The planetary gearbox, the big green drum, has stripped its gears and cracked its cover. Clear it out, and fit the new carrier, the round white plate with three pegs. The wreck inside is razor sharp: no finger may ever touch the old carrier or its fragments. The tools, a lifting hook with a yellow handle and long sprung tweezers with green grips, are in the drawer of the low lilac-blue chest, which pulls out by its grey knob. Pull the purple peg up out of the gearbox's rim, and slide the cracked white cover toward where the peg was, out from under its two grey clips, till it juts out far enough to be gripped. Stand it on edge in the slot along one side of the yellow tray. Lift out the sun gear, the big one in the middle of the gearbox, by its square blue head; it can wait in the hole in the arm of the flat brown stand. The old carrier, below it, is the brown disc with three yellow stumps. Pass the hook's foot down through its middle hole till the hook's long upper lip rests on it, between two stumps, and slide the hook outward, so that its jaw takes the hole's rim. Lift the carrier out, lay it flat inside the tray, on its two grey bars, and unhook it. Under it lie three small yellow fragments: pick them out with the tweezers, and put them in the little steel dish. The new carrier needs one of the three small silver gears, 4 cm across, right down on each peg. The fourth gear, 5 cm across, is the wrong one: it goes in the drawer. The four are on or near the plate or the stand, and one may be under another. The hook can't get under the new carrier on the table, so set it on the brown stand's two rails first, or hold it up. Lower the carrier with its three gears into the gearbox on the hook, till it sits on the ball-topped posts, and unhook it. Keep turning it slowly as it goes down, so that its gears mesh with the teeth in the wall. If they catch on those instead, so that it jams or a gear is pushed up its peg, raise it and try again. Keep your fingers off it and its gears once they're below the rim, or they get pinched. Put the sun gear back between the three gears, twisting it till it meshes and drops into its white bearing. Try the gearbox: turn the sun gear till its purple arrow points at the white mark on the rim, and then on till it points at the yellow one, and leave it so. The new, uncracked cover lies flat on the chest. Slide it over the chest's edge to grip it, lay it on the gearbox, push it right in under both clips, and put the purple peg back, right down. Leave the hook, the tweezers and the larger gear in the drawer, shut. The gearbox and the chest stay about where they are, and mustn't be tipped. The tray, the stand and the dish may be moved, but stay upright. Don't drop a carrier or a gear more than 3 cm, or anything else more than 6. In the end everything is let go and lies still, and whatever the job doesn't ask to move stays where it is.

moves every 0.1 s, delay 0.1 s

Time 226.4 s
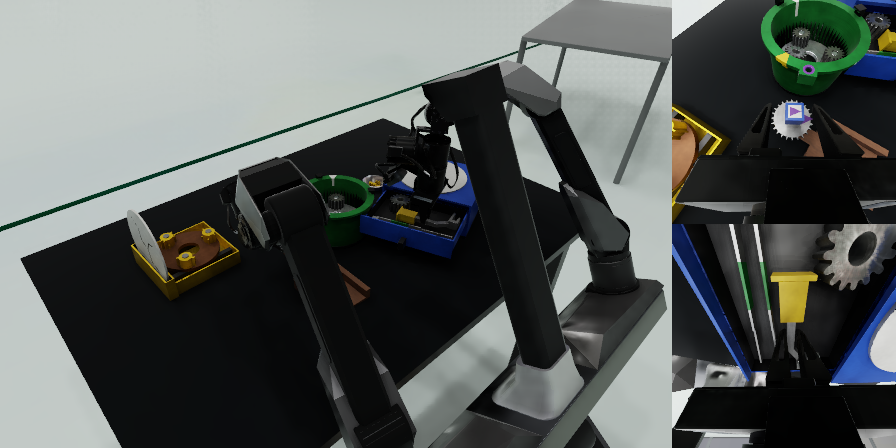C536 R546658467498600503545498589010 L474651452526553580595500469050

R500506499 L502508502
R500507499 L502509502
R500504500 L502506501
R501502500 L502503500500500500460
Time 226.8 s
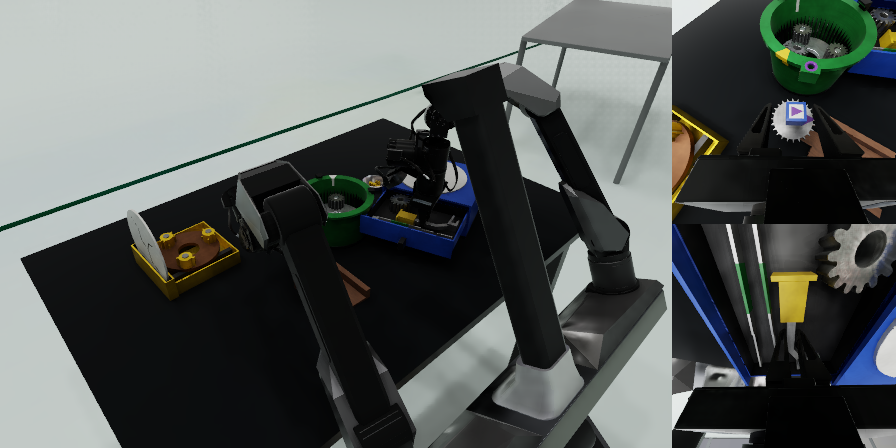C536 R545659467498600503545498589010 L474653452526553580595500469050

L502500500500500500460
L502500500500500500463
L501499500501500500476
L501499500500500500476
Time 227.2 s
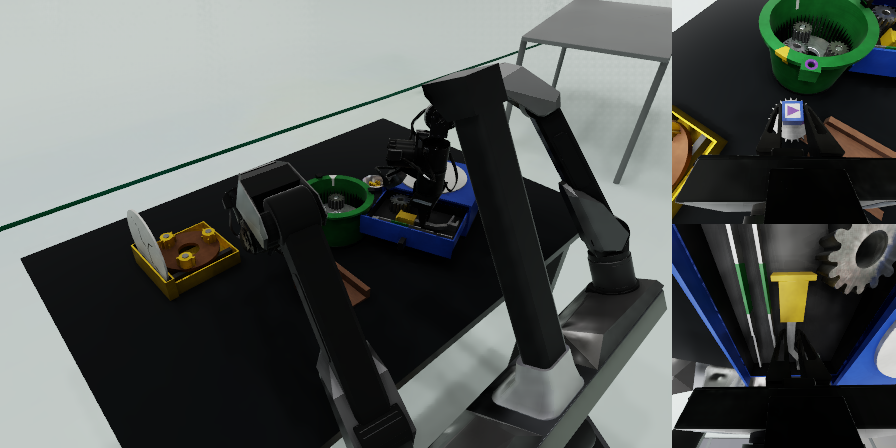C536 R545659467498600503545498589010 L474654452526553581595501469025

L501499500500500500476
hold
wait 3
R500501500500500499514 L500496502
R501501500500500499513 L499493504
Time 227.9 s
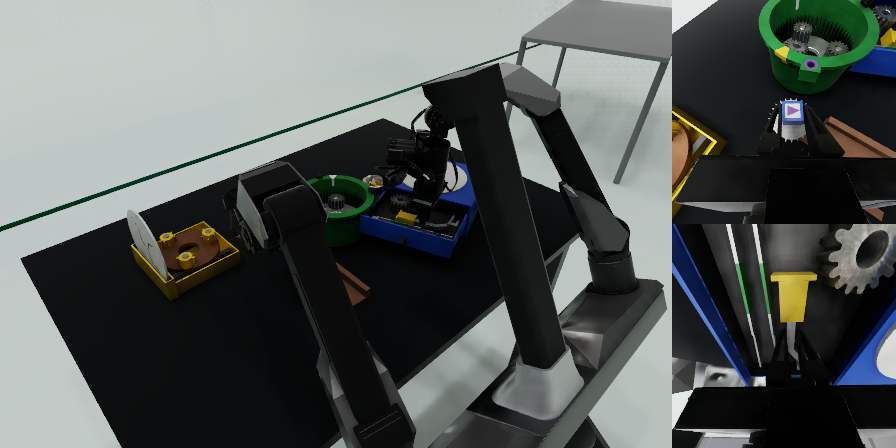C536 R545660467498600503545499590012 L475654452526554580595501469025

R500500500500500499510 L498490505
R498498500 L497486505
R498498499 L498483504
R498498499 L498482503
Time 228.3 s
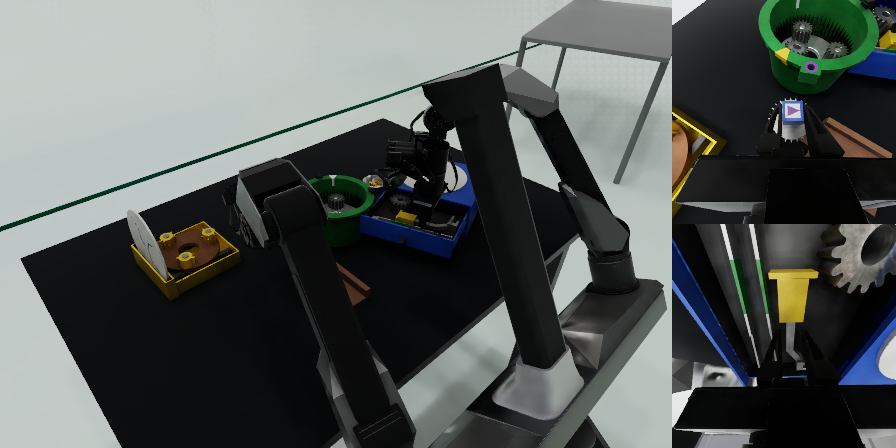C536 R546660467499600502544498590022 L475652453526556579595499469024

L498482503
L498483503
L498484503
L498484502
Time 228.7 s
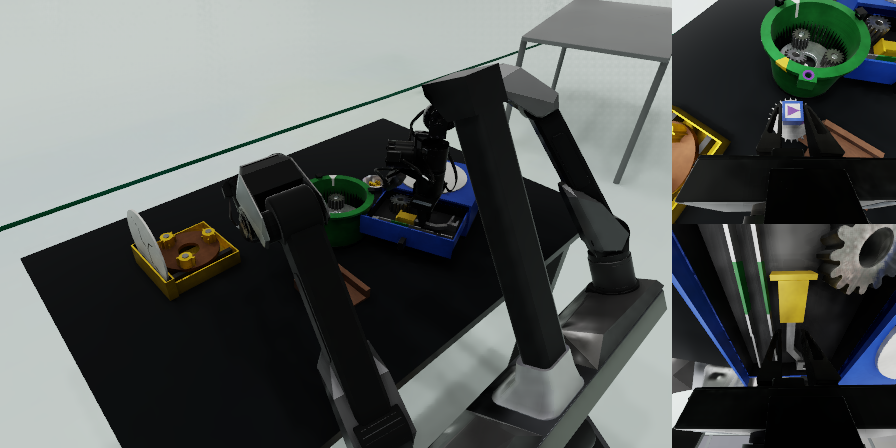C536 R546660467499600502544498590022 L475649453526556579595499469024

L497485502
L498487502
L498490502
L498492502
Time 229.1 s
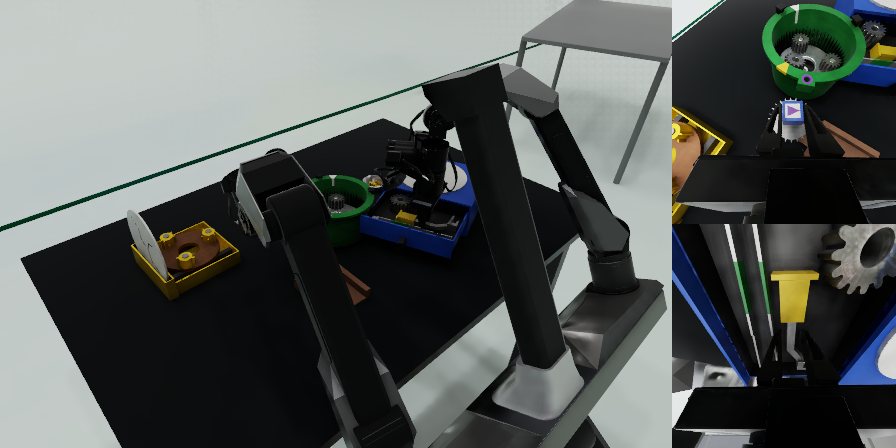C536 R546660467499600502544498590022 L475647453526555579595499469024

L498493502
L498493502
L498494502
L499496501
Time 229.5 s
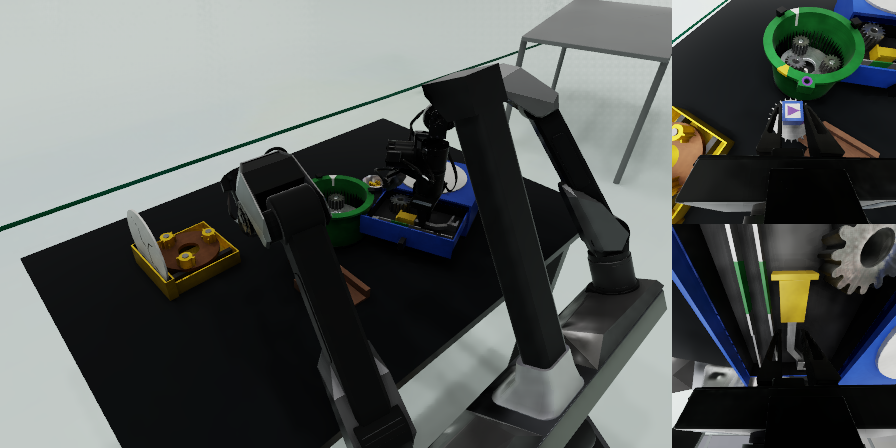C536 R546660467499600502544498590022 L474646454526555580595500469024

L499498501
hold
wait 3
R500489501
R500478500
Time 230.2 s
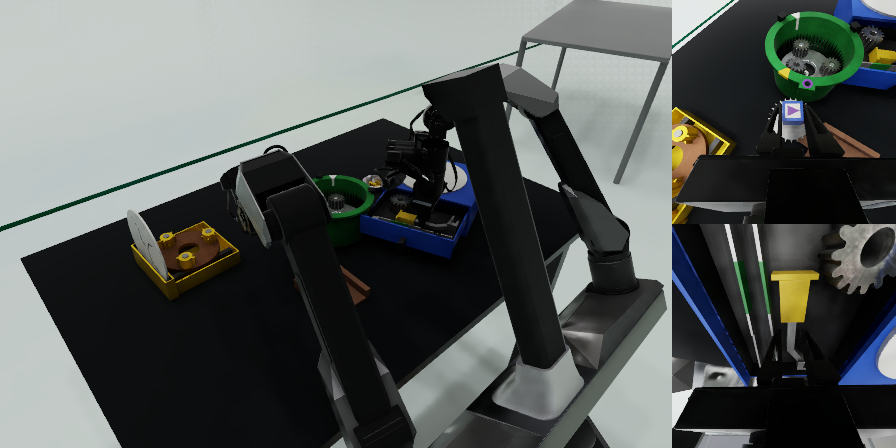C536 R546659467500600502544498590022 L474645454525554580595501469024

R498470500
R498468500
R492475494501500504495
R486484486502500505495
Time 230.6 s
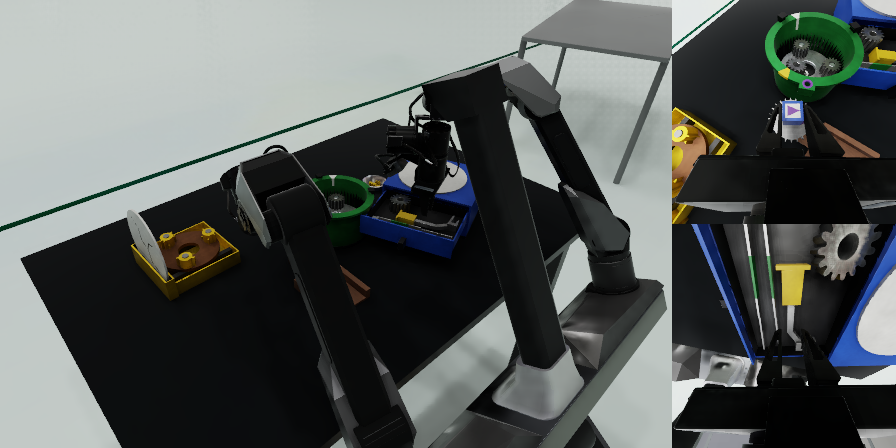C536 R545648466498600503545499590020 L474645454525554580595501469024

R483494477502500505489
R479500472501499505491
R479504472501498504500
R478507473502499504492
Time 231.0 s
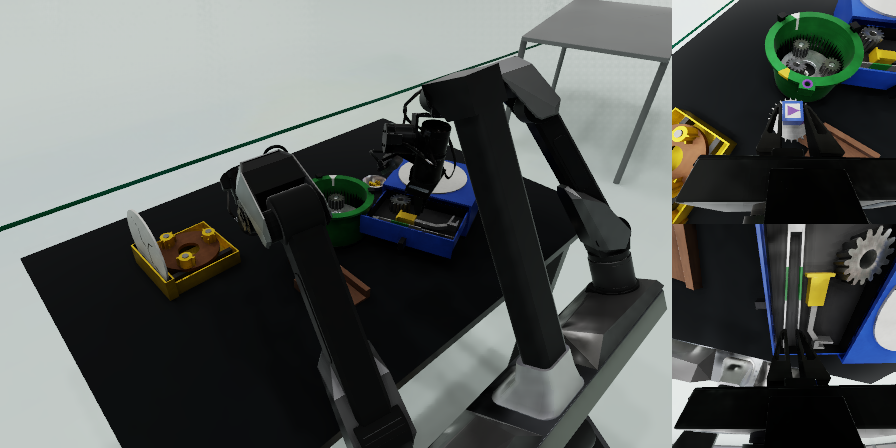C536 R538646456492600504544500590008 L474645454525554580595501469024

R477509471502500504493
R478510472502499503500
R482514477502499502500
R485518481502500502500
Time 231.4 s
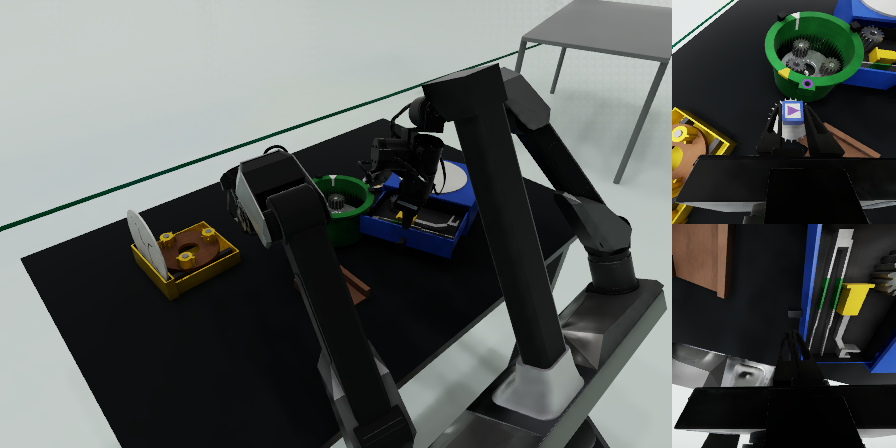C536 R530649446487599507544500590000 L474645454526554580595501469024

R491525489
R497531495
R501533500 L503489501499497500490
R502531502 L505477502499495500490
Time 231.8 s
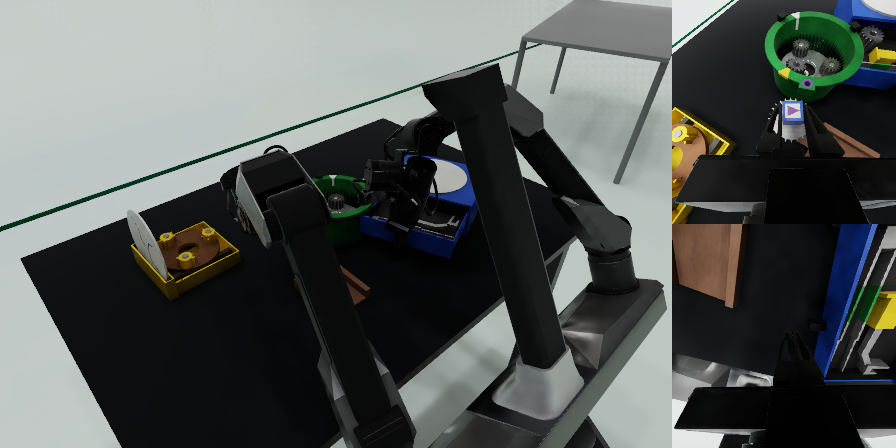C536 R527657442485598508545500590000 L474645454525555580596500470024

R504518506 L510464507501493501490
R506507510 L512459511503490502490
R505501512 L515459511503491502490
R505498514 L518464515502491501490
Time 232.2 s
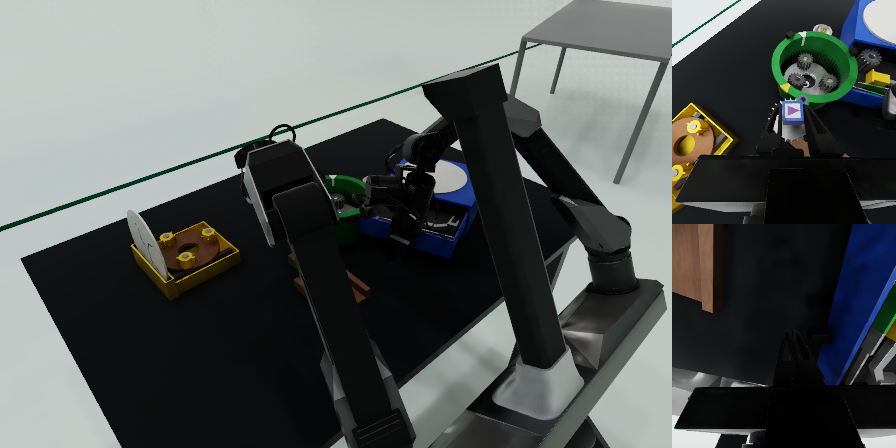C536 R529665444487599509544498590000 L478633457513556582599501484024

R506497516 L519468520502489501490
R506497517 L521471523503489500490
R509497522 L524480526502488500490
R510497525 L525487529501487500490
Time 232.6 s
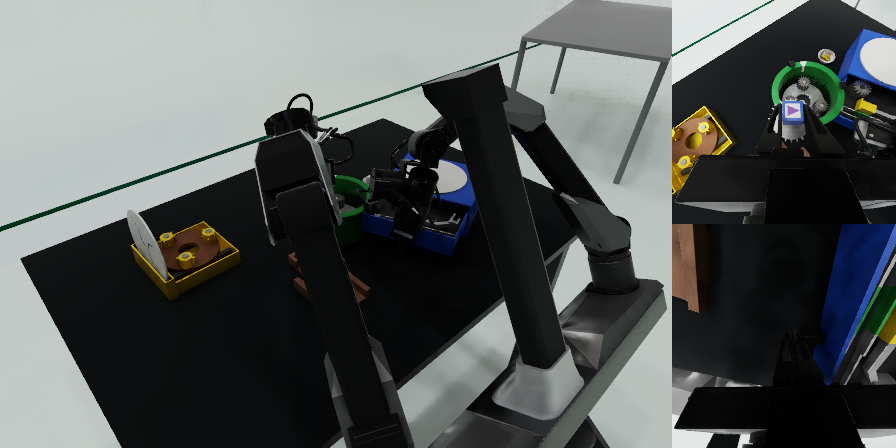C536 R532665449486599507543499590000 L484622465496554584600502503024

R510497524 L524494526500490500490
R511497526 L523502528500490500490
R512498528 L521506531500486501490
R509498523 L519508524500490500490
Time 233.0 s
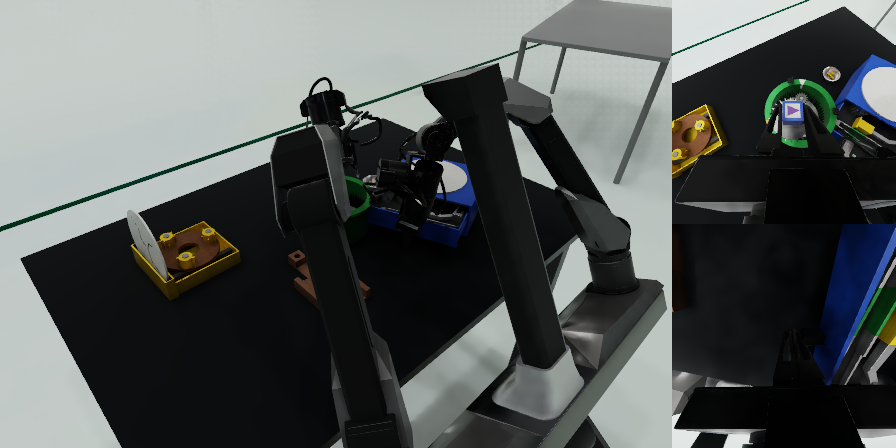C536 R536665458486599507543500590000 L490620476479554582597503523024

R510497524 L516515518499493500490
R512497527 L509519515499491501490
R515497532 L506528513500491500490
R514497530 L505536510500493500490
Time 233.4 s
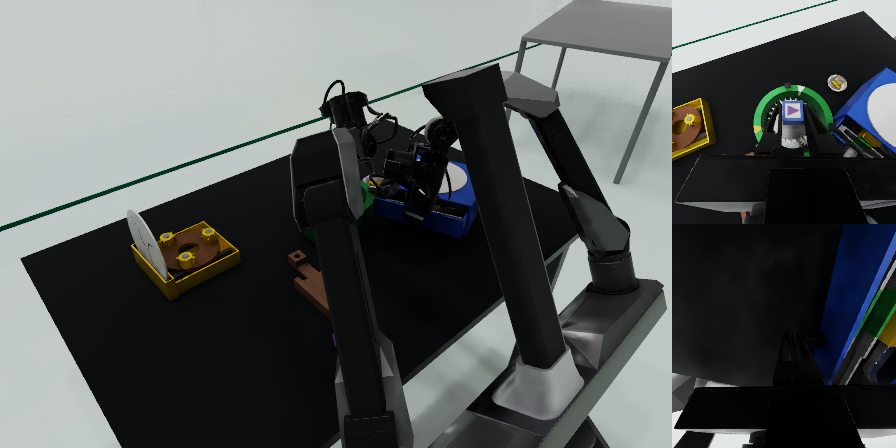C536 R540665467486599507543499590000 L494626482470553579594502534024

R510497522 L502533505498494501490
R506497516 L500529504498494501490
R505497512 L498523504500494500490
R504498510 L498521503500495500490
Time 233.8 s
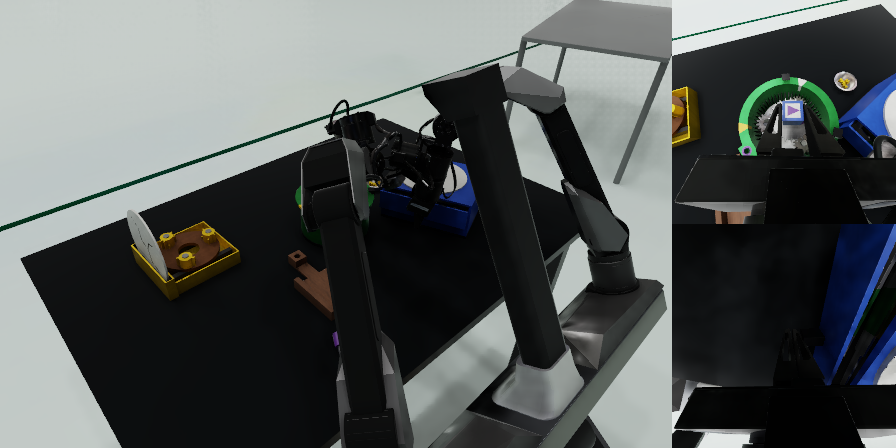C536 R543664472486599507544500590000 L495637485465554577591502541024

R503498509 L499518501499496501490
R503498508 L499513501499497501490
R503498508 L499510500499496500490
R503499508 L498509500500495500490
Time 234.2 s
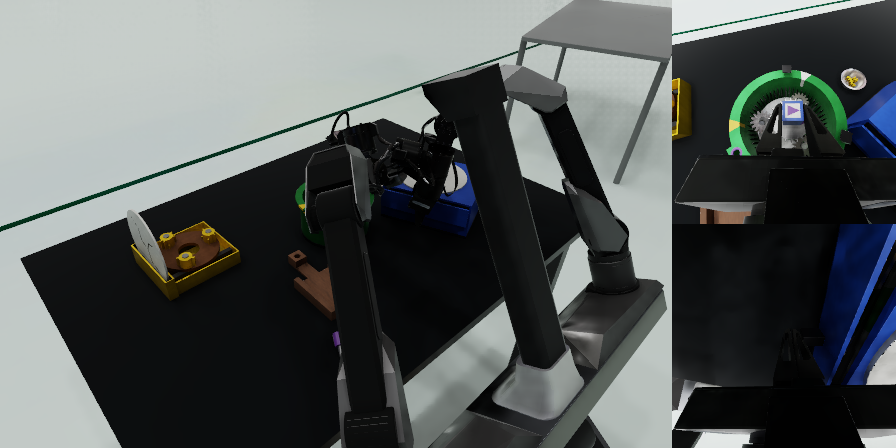C536 R544664474486599507544500590000 L495642485462555575590502544024

R503499507 L498508500500495501490
R503499507 L498508500500494501490
R503498508 L498509499499494501490
R503498507 L499509498499495501490
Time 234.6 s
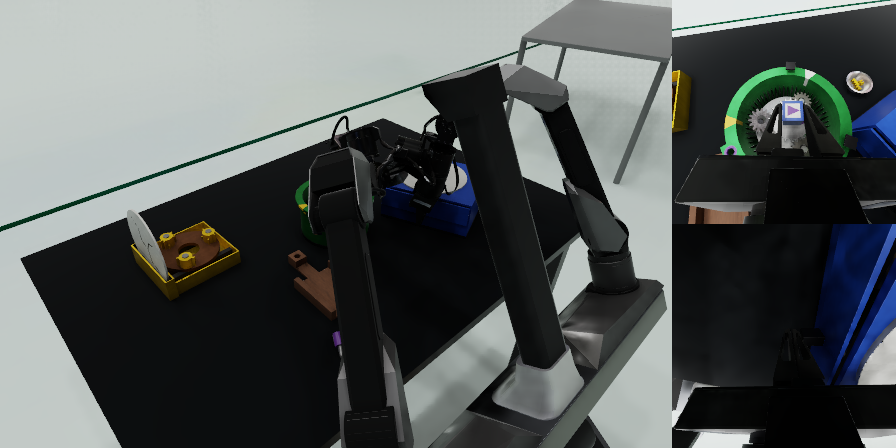C536 R544664476486599507544500590000 L495644486457554573587502550024

R502498506 L498507498499497501490
R501499505 L498506498
R501499505 L498505497
R502499505 L498505497
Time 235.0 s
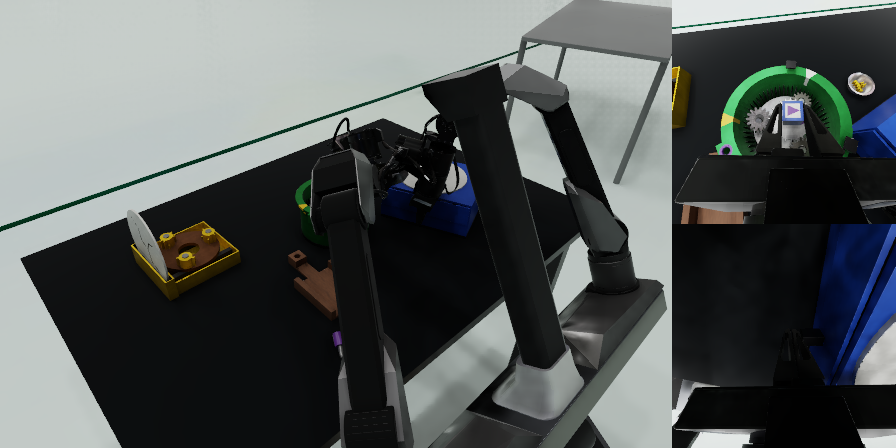C536 R544664476486599507544500590000 L495645486456553572586501551024

R502499505 L497504497
R502499505 L497504497
R502499505 L498503498
R501499505 L497503498
